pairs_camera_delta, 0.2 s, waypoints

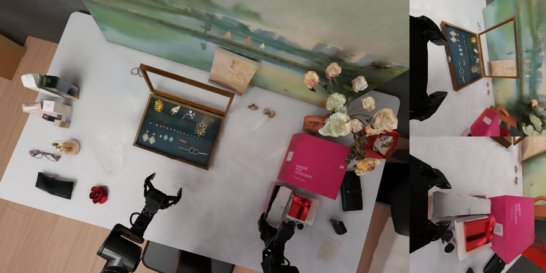R 292 350 1101, 22 -47 85, 92 39 -3, 83. L -136 164 997, 39 -66 64, 87 50 -1, 107. Camera 1171, 0 -7 -100

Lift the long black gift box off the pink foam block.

R: position x=-1 y=+0 z=+2 rotation rx=+0.0 ry=-0.1 rz=+0.0 grip=-40
